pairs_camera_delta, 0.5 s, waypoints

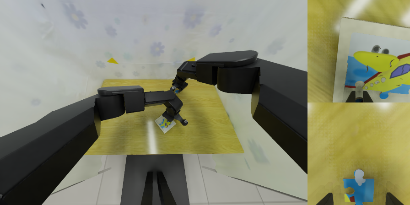R 195 -103 711, 0 49 87, -68 -64 36, 45. L 103 103 587, -3 50 86, -68 62 -39, 6. Base. Camera 596, 1 -49 -87

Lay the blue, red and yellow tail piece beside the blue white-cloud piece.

R: position x=+0 y=+0 z=+0 rotation rx=+0.0 ry=+0.1 rz=+0.0 grip=+1 | L: position x=-150 y=-120 z=+54 rotation rx=+0.0 ry=+9.7 rz=+11.0 grip=-3 | base forward=+0 left=+0 turn_left=+0.0
